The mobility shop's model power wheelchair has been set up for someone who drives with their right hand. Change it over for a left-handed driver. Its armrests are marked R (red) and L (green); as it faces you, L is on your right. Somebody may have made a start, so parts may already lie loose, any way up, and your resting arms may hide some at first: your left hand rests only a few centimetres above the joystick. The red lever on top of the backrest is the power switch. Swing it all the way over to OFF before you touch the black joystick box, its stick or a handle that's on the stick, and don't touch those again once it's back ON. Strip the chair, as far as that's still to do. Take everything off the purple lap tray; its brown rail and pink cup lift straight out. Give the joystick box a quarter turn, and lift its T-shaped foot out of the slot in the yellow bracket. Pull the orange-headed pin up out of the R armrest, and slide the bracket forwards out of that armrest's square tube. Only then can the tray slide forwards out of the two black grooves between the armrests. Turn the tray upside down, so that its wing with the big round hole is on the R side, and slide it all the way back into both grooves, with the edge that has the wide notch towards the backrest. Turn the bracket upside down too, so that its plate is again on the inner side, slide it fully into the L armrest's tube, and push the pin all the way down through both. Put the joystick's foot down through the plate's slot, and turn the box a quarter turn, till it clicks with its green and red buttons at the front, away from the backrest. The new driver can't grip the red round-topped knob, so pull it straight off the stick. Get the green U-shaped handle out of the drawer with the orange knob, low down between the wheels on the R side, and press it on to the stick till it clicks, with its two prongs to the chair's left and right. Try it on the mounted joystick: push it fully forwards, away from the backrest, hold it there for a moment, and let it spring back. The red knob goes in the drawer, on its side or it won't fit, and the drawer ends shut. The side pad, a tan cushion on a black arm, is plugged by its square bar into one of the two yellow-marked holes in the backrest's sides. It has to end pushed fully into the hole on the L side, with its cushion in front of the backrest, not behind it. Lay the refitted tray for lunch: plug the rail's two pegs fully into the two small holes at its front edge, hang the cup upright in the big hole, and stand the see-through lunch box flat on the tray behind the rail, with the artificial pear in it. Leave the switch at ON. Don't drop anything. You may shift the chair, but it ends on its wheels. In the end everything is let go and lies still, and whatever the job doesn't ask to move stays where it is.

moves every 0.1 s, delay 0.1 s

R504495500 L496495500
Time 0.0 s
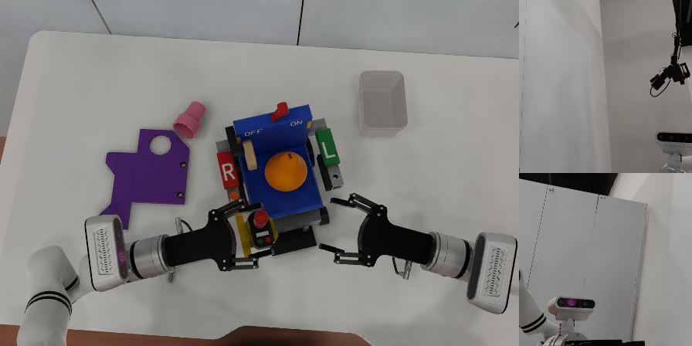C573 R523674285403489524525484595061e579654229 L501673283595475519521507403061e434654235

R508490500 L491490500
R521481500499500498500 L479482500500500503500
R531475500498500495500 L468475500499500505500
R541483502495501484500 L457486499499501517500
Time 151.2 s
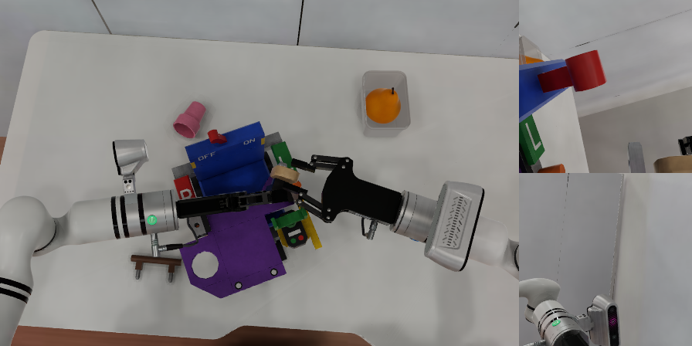C573 R508659299406502534533489594029e587654219 L506672295597515518519405475047e416649230

R493500501
R497500499
R499500500500500499471
R499500500500500499471
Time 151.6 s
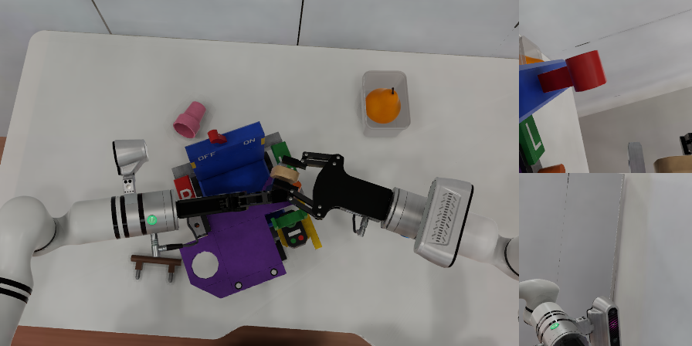C573 R506659300406502534533489594022e586654220 L506672295597515518519405475047e416649230

R500501499500500499483
R500502499500500499486
R500502499500500500486
R500502499500499500486
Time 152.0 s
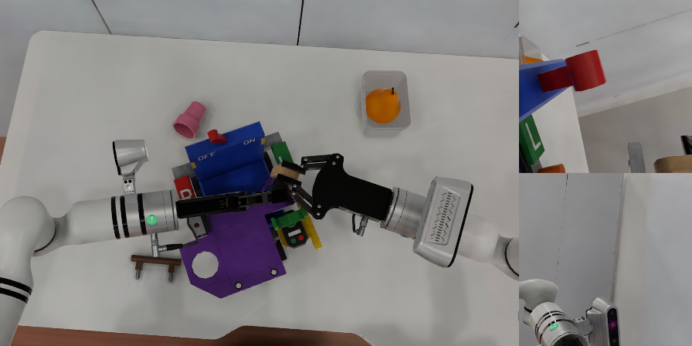C573 R506659300406502534534489593014e586654220 L506672295597515518519405475047e416649230

Re504498501
hold
hold
hold
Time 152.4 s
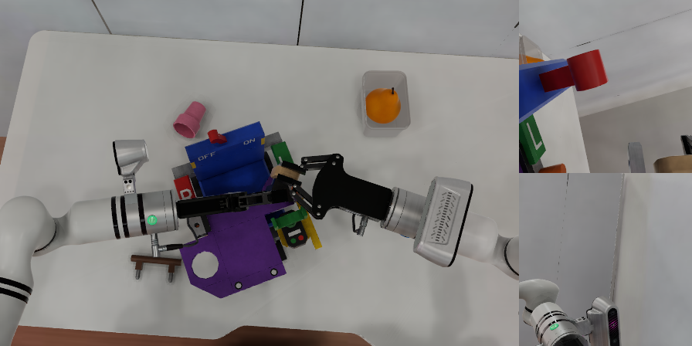C573 R506659300406502534533489594014e587654220 L506672295597515518520405475047e416649230

hold
L500499500500500500514
L500499500500500500508
L500500500500500500506
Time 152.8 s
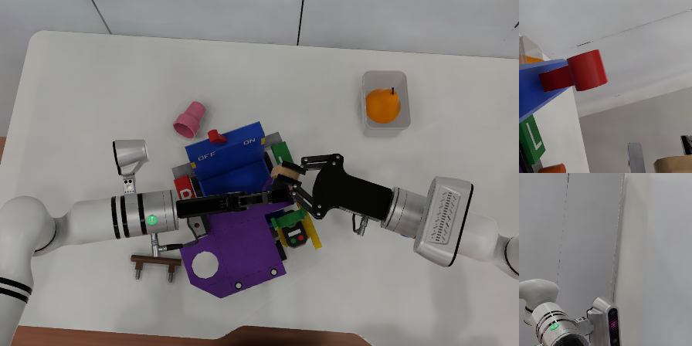C573 R506659300406502534533489594014e587653220 L506672295597515518519405475051e416649230

hold
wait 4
L495500498
L490499497
R500502501505501495490 L476496496502500502500
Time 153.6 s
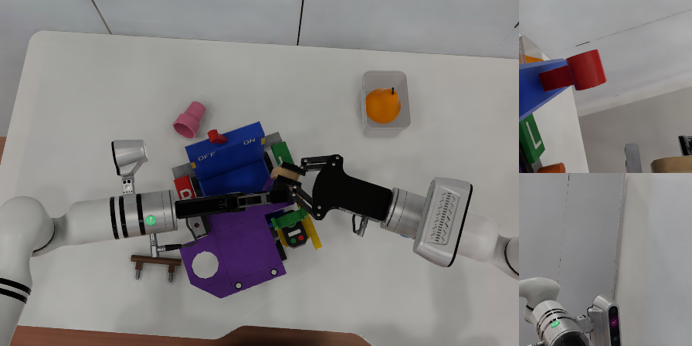C573 R506660300406503533533489594014e587653220 L505672295597515518519405475054e415649230

R500505503509501490490 L466493494504501504500
R502513507518500479490 L460490494515504518500
R503518509526499470490 L459487494526508530500
R504520511529496465490 L459485496531513534500
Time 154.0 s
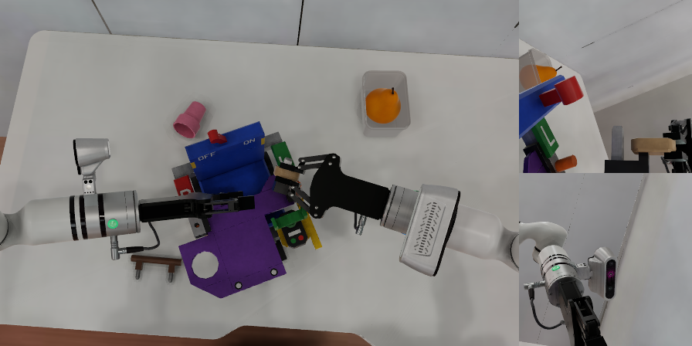C573 R505663301408517535527464589014e590651222 L492669293594528517533415460054e406642228

R505522512530493462490 L460488496529517536500
R505520513529488462490 L462486496527521536500
R505519512528485462490 L461486496526524535500
R504518512526481461490 L462486497522526533500
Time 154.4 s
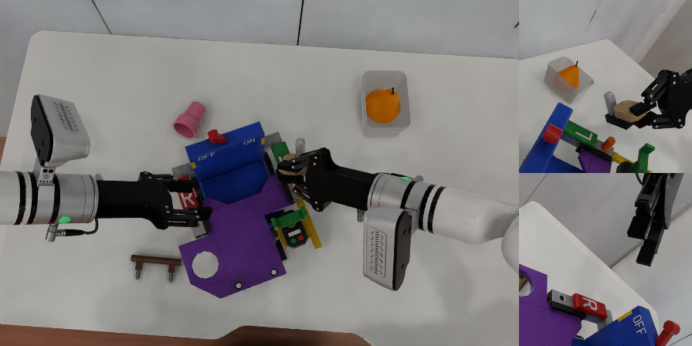C573 R507672305422551537484427567014e596644232 L477663291575564514547462420054e393623234

R504519512523478461490 L464486497518527531500
R503517514521475462490 L474489498512520522500
R503517513518473463490 L483493498507512515500
R502515513514470464490 L492498498503506507500
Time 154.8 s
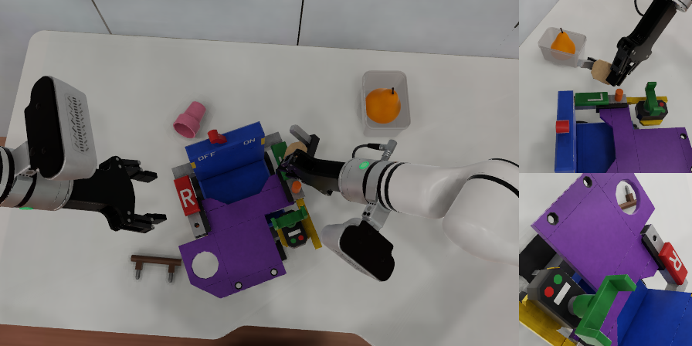C573 R509682308448578533427439529014e593631252 L464658290552585511525497403054e391607242

R501515512511468464490 L498499500501502502500
R499513511507469467490
R497513508503469470490
R496509505501478479490
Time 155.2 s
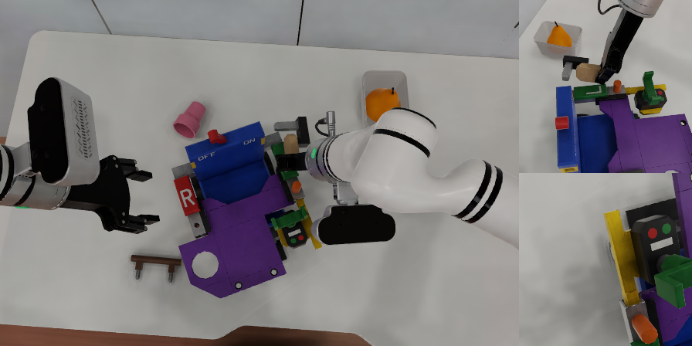C573 R511690313480594526403484482014e576617268 L463658290549586511522500402054e392605244

R495505502500486488490
R498503500500493494490
hold
hold
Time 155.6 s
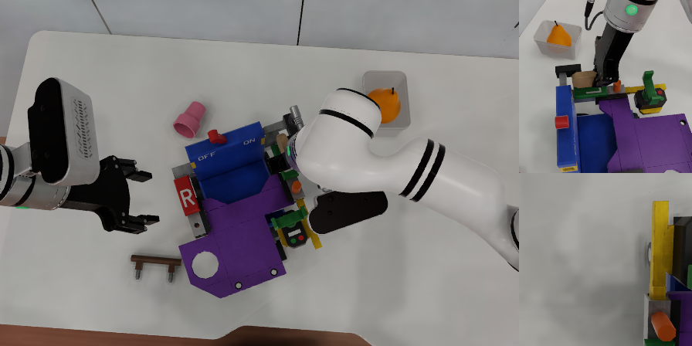C573 R511692314491597524407500464014e565612271 L463658290549586511522500402054e392605244

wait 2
R498500498500500501490
R496500497
R496500497500501502490
R495500497
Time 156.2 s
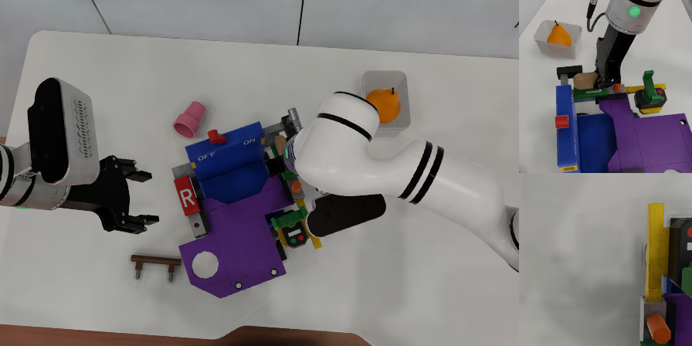C573 R510692313490597524406499465014e565612271 L463658290549587511522500402054e392605244

R494500498
R493500498
R495500498
R494500498
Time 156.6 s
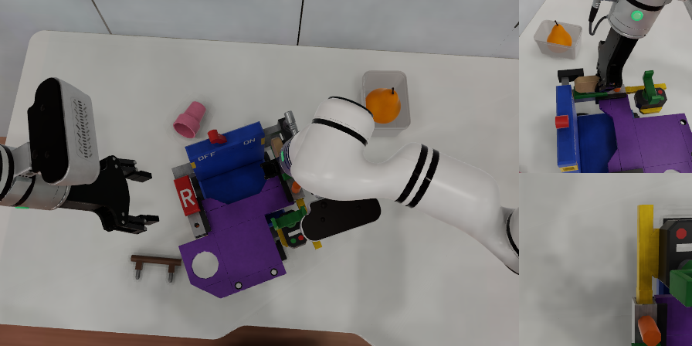C573 R508692313490596524406499465014e564613271 L463658290549587511522500402054e392605244

R493500498
R493500497
R496500498
R496500499
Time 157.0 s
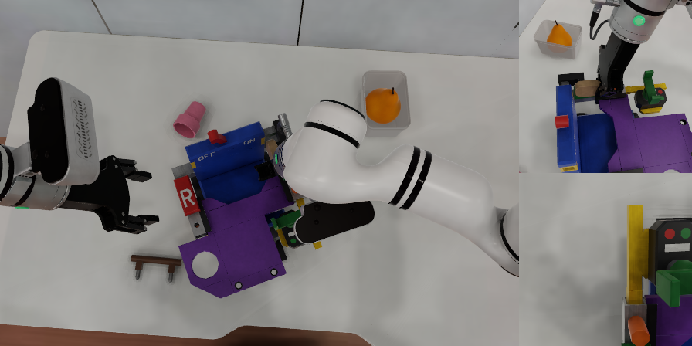C573 R506692312489596524406498465014e563613271 L463658290549587511522500402054e392605244

R494500498
R493500497
R496500499
R496500499
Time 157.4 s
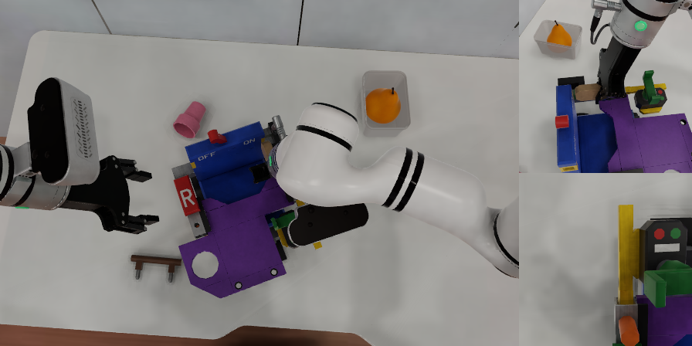C573 R504692311489596524406498465014e561613271 L463658290549587511522500402054e392605244

R494500498
R492500497
R495500498
R496500499
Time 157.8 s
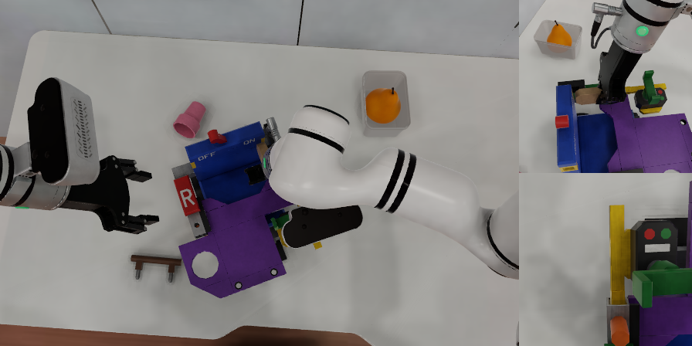C573 R502692310489596524406498465014e560613271 L463658290549587511522500402054e392605244

R495500498
R493500498
R495500498
R497500499
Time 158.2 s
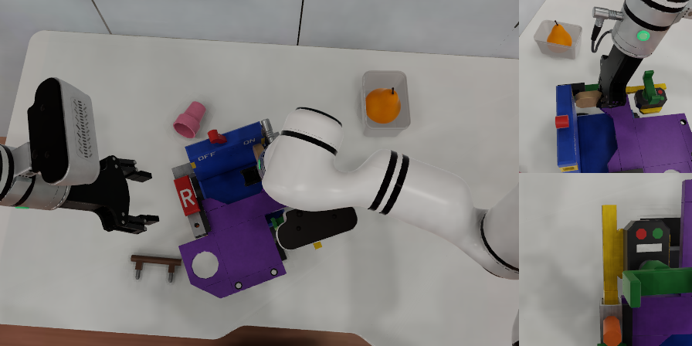C573 R501692310490596524406499465014e558613271 L463658290549587511522500402054e392605244

R497500499
R497500499
R497500499
R497500499
R497500499
R497500499
R498500499
R498500499499500500515 L499507498500501502467
R498500499499500500515 L498513497500502504467
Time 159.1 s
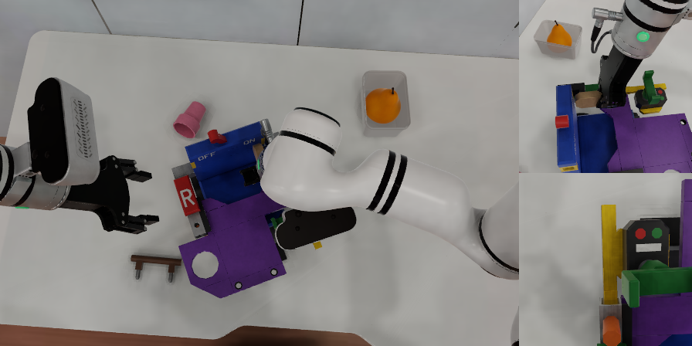C573 R501692310490597524406499465014e558612271 L463658290548587511522500402049e392605244

R498499499500500500512 L497528494501504507478
L496540492501506510495
R503494500 L494549489500507512500
R504488498 L495550490501507512500
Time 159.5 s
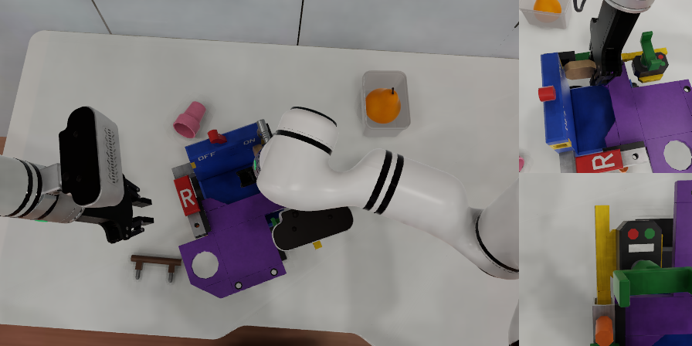C573 R500692309489597524406498465027e557612271 L460672288537592509516503401022e393608245

R505476496 L496551489500508512500
R507467494 L496551489499508512500
R507472497 L496551490499508512500
R507481500 L496551490499508512500
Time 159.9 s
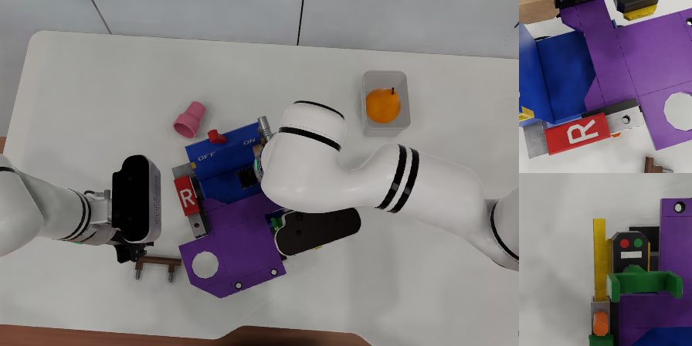C573 R500682306489597523407498464027e559608272 L456693283519598506505505400022e398616248

R505491500 L497548490499508511500e521530506
R504497501 L498546491499508511500e522530504
R504500501 L499534491498505508500
R504500502 L502520494499503504500
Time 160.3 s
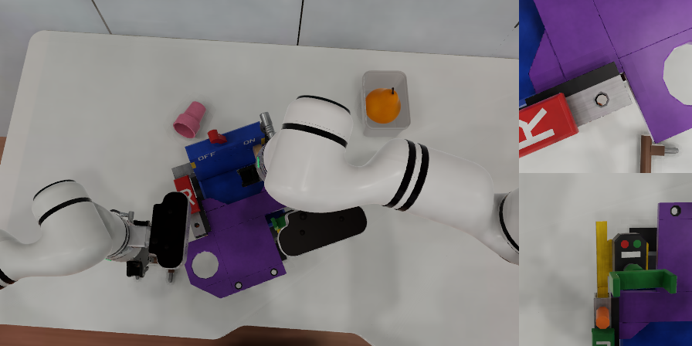C573 R500678306489597524407498464027e560605273 L453713280503600504494504400022e405626250

R504500502 L502509499
R504500502 L503503499
R504500501 L502500500
R504500501
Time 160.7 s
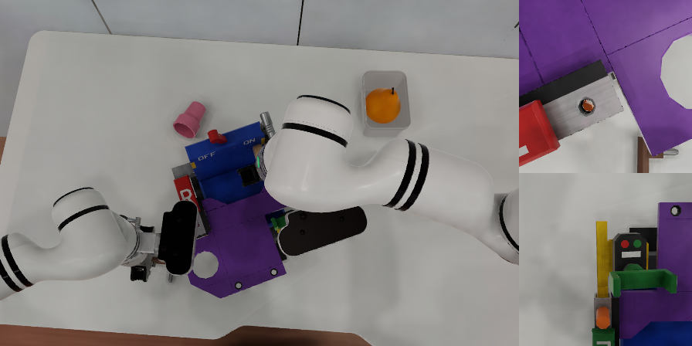C573 R501678306489597524406498465027e560605273 L453716279500600504492503400022e408628251

R503500501
R503500501
R503500501
R502500501
hold
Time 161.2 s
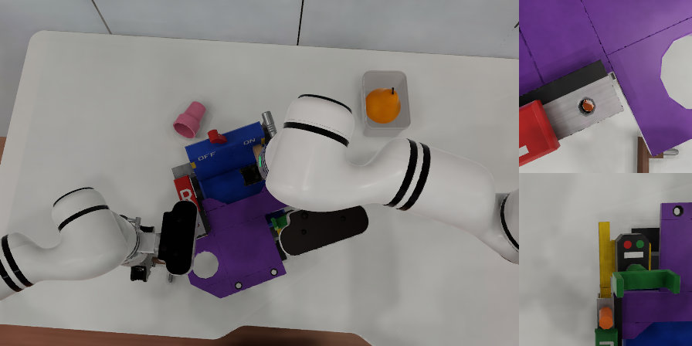C573 R501678306490597524406499465027e560605273 L453716279500600503492503400022e408628251

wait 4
L500503500
L500505500
L499507500
L499505500
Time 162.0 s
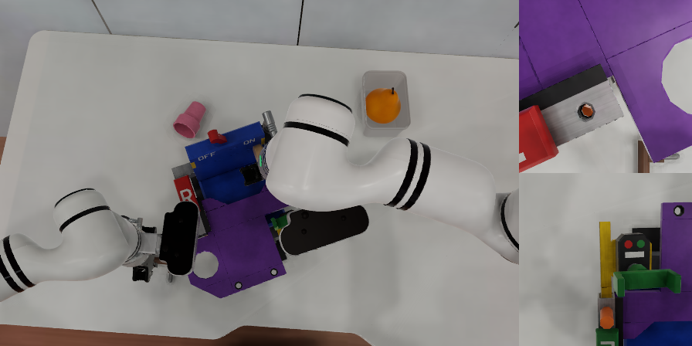C573 R501678306490597524406499465027e560605273 L453717279501600503492504400022e408629250

L499505500
L499506500
L499507499
L499504500
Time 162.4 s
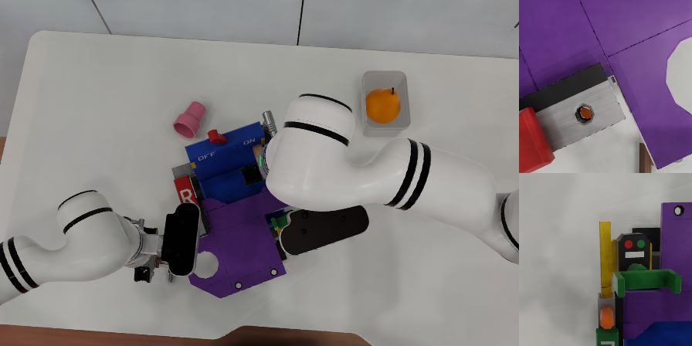C573 R501678306490597524406499465027e560605273 L453719279501600503492504400022e408630250

L499504500
L499506500
L499507500
L498504500
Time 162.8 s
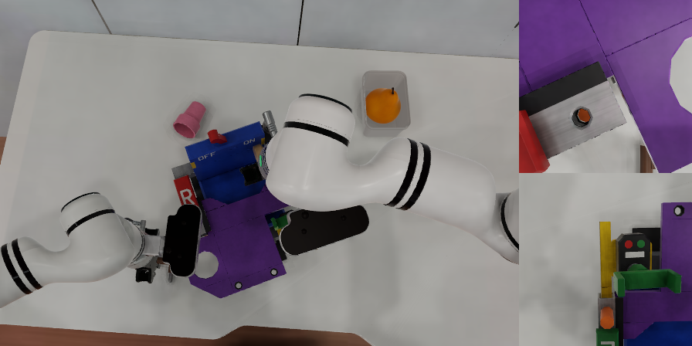C573 R502678306490597524406499465027e560605273 L454721279501600503492504400022e409631250

L498504500
L498506500
L499507500
L499505500
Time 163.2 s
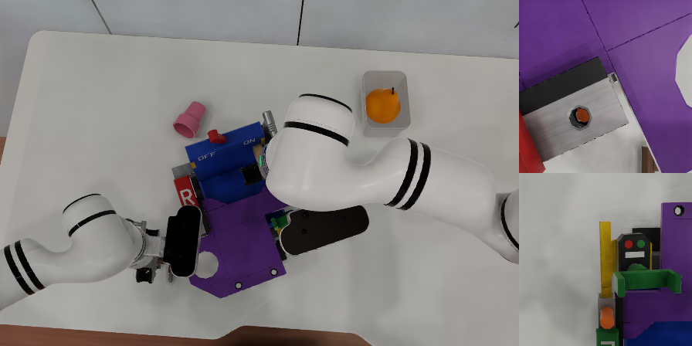C573 R502678306490597524406499465027e560605273 L453723279501600503492504400022e409632249

L499505500
L498506500
L499507500
L499504500
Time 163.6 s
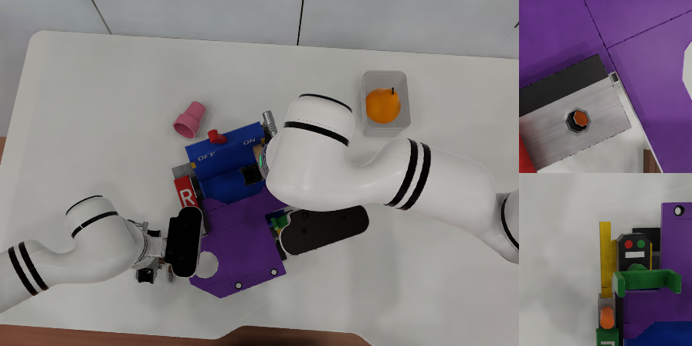C573 R502678306490597524406499465027e560605273 L454725279501600503492504400022e410633249

L499504500
L498506500
L498507500
L499504500
